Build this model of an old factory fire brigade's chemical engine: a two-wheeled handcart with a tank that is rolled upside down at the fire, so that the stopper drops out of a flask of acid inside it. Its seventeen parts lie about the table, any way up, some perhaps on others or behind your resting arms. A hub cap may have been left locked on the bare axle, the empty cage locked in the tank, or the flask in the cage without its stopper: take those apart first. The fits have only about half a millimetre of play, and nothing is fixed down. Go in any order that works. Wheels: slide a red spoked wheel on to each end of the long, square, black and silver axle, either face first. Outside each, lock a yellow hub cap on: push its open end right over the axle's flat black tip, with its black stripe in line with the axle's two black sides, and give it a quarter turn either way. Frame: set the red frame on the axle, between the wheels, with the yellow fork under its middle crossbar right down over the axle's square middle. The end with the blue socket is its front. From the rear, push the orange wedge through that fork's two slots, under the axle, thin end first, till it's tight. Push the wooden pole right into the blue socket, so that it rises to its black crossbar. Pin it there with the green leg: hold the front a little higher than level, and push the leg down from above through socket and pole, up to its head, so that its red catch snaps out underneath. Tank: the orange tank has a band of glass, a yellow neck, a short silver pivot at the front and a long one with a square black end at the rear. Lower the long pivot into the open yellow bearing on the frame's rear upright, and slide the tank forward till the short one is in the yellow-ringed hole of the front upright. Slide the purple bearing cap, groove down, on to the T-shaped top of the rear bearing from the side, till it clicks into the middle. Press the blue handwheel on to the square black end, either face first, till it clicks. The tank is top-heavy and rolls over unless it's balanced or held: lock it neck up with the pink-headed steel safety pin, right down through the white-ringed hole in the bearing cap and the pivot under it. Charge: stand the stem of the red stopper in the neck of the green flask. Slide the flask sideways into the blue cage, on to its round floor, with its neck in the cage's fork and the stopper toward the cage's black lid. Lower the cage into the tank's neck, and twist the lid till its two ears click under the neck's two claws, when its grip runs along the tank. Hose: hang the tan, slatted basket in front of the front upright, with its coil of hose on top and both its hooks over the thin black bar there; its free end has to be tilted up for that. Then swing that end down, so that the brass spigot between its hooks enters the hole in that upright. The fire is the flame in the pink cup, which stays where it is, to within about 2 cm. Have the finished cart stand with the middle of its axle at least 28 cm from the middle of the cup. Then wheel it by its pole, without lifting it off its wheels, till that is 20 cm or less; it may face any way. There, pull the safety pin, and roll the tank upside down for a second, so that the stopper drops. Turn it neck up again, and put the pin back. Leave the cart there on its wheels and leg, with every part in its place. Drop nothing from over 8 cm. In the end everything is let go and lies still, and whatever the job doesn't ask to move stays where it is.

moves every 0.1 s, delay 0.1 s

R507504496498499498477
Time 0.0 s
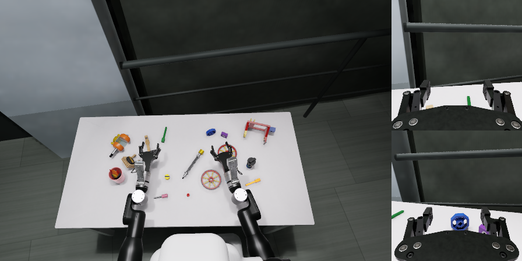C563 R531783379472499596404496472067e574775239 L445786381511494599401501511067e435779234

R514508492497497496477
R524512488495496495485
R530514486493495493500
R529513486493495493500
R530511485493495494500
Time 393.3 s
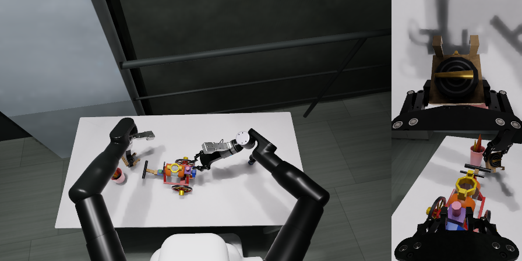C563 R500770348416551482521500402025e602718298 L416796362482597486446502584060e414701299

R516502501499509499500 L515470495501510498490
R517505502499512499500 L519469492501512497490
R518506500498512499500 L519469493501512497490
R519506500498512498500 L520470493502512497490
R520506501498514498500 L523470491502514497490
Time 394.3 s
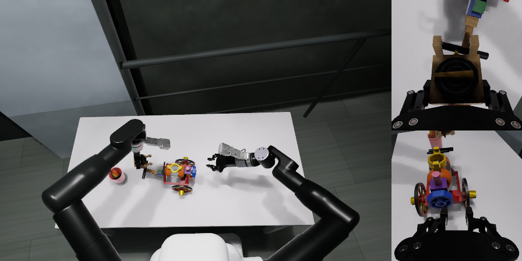C563 R518774351418555516478495402025e619714280 L437773353489599495486503599060e408682290

R521506503498516499500 L523485490502516499490
R527509501498518498500 L530493489502516498490
R526508501498518498500 L529501492503513498490
R526509500497518498500 L520508495501507499490
R525508500497518498500 L515511497500503499490
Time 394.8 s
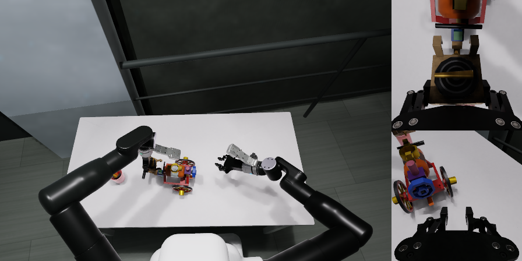C563 R530776354429558539448494415025e625711270 L449773349490600501508500600060e408679289

R525508501497518498500 L507506499
R525508501498517498500 L503501499e504495500
R525509501498517497500 L501498501e504494499
R525509500497518498500 L499497502
R524508500497517498500 L499497502
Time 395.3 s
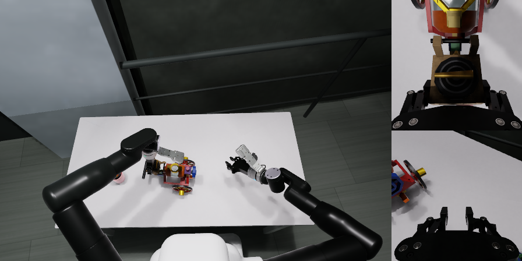C563 R542779356445562556425494434025e627709263 L451775348491600500509501600060e410679290

R525508501498517498500 L500498502
R525507501498518498500 L500498501
R524508501498518498500
R523507501498517498500
R523508501498517498500
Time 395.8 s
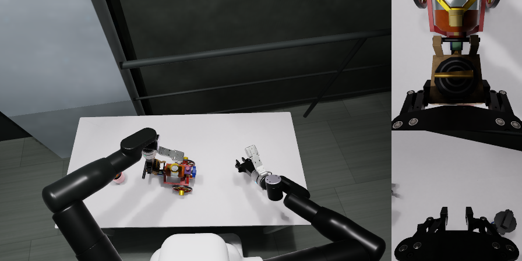C563 R555783358469566569407495463025e628709261 L451774349491600501509500600060e410678290

R523507502498517498500
R522508502497517499500
R522507502498517499500e498511504
R520507502499516498500e497512505
R512508500498511499500
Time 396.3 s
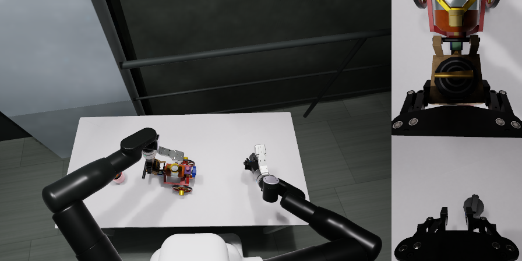C563 R570785360498569573400499498025e627711262 L451774349491600501509500600060e410678290

R508509501498507500500
R509508504499506500500
R508510504499506500500
R506509503500505500500
R504507501
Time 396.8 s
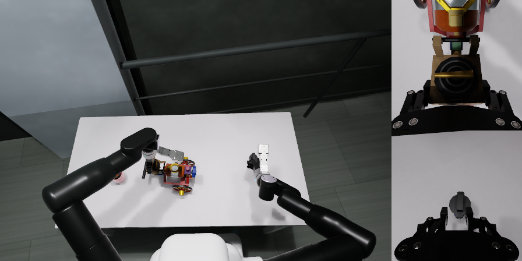C563 R574789361505570572400499509025e626714265 L451774349491600501509500600060e410678290

R502507501
R502508502499501499500
R501509502
R501509502
R501507501
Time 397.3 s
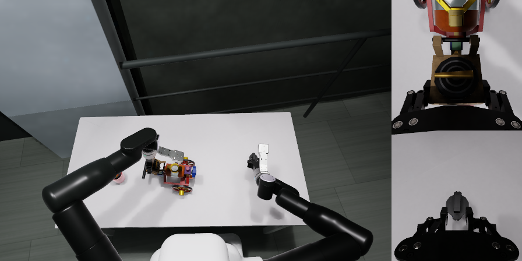C563 R575792362507570571401500510025e626716266 L451774349491600501509500600060e410678290

R500504500
R500503500
R500502500
R500502500
R500502500
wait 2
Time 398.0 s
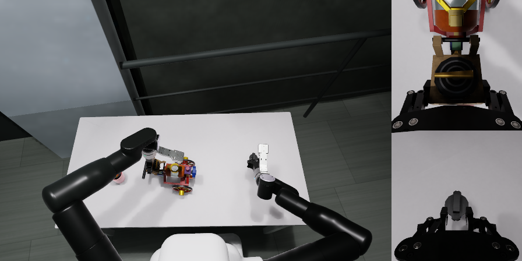C563 R575792363507570571401500510025e625716267 L451774349491600501509500600060e410678290

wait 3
L501500500500501500490
L503502500
L504504500
L505507499
L505507499
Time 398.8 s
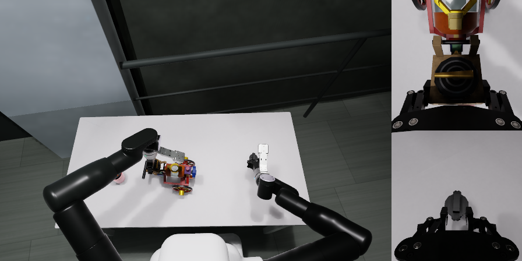C563 R575793363507570571401500510025e625716267 L452775349490600501510500600060e411679290

L506507499
L504505500
L502502500
L501501500
L499503501500500498490
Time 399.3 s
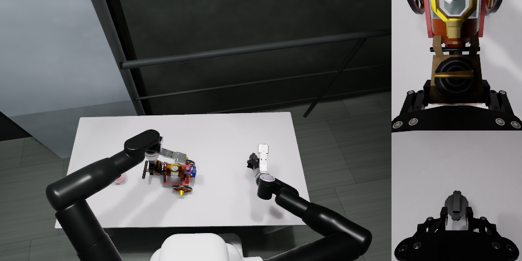C563 R575793363507570571401500510025e625716267 L453777348490600501510500600060e411680291

L498505501500500497490
L496506500500500496490
L496506500500500496490
L495506500499500496490
L496506500499500497490
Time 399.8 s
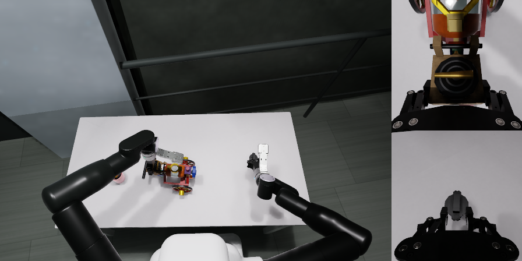C563 R575793363507570571401500510025e625716267 L451779349496600501510499599060e408682290

L497504500
L499502500
hold
hold
L500504500499500494490
L500506500499500488490
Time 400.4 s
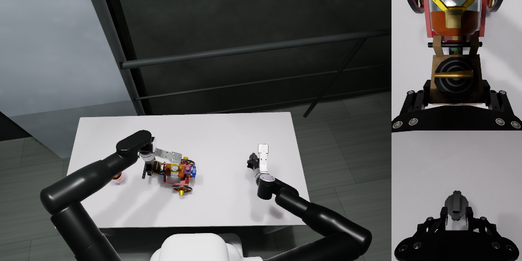C563 R575793363507570571401500510025e625716267 L451780348501600500511500599060e405684289

L499508500498499486490
L500507500498499486490
L500505500499499491490
L500505500499500491490
L501505500499500488490
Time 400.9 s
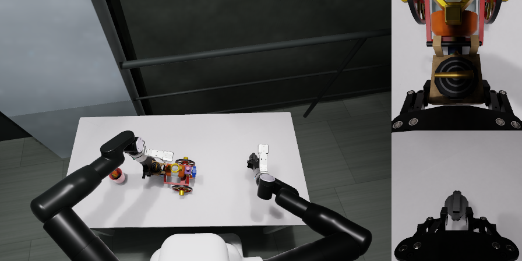C563 R575793363507570571401500510025e625716267 L451783348521598498511500599060e397690284

L499505501499499492490
L499505501499499492490
L501506500499500488490
L499505500499499491490
L500505500499499491490
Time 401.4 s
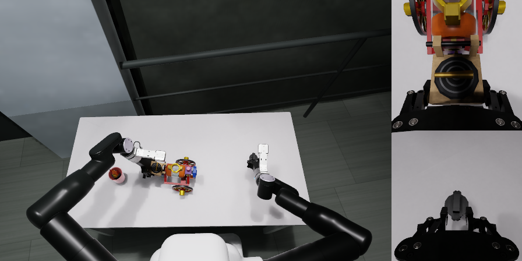C563 R575793363507570571401500510025e625716267 L451786348538592497510499600060e393695281

L502506500499500488490
L500506500499499490490
L501506501499499489490
L503506501498500487490
L500507500498500489490
